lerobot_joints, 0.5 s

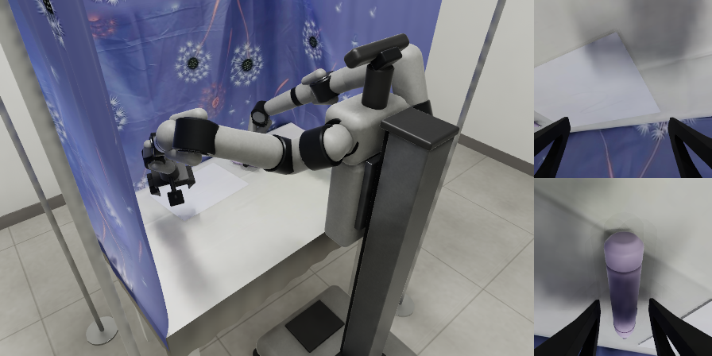R joints -61 -11 -89 -23 -101 -41 9, 531 1 20, 22 15 -96, -60 80 -1, 42. L joints 32 127 31 -116 -73 -36 9, 425 356 119, 31 -17 -94, 31 95 -7, 89. Camera -526 704 894, 64 -48 -60, -60 -80 0
{"right_j1.pos": -61.1, "right_j2.pos": -11.1, "right_j3.pos": -89.1, "right_j4.pos": -22.9, "right_j5.pos": -100.6, "right_j6.pos": -41.1, "right_j7.pos": 9.2, "right_grip.pos": 47, "left_j1.pos": 32.3, "left_j2.pos": 127.5, "left_j3.pos": 31.2, "left_j4.pos": -115.8, "left_j5.pos": -72.8, "left_j6.pos": -36.1, "left_j7.pos": 9.1, "left_grip.pos": 99}

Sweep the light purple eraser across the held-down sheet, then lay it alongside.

{"right_j1.pos": -68.5, "right_j2.pos": -5.0, "right_j3.pos": -92.1, "right_j4.pos": -34.4, "right_j5.pos": -90.8, "right_j6.pos": -43.8, "right_j7.pos": 4.8, "right_grip.pos": 91, "left_j1.pos": 32.3, "left_j2.pos": 127.5, "left_j3.pos": 31.2, "left_j4.pos": -115.8, "left_j5.pos": -72.8, "left_j6.pos": -36.1, "left_j7.pos": 9.1, "left_grip.pos": 100}
